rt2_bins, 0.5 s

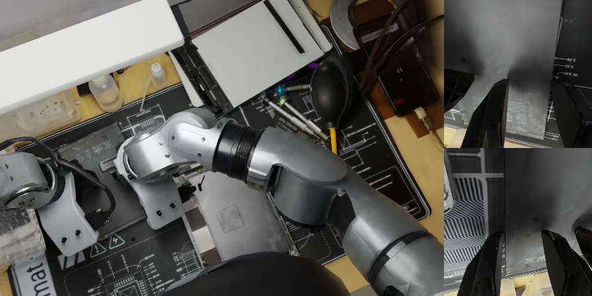R 312 76 20, 23 27 -93, -14 96 24, 30. L 306 146 21, 7 -19 -98, -7 98 -19, 32. Camera 108 9 700, 26 -10 -96, -36 -93 0

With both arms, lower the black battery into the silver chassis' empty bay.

0 129 127 128 128 128 128 165 128 130 128 128 128 128 160
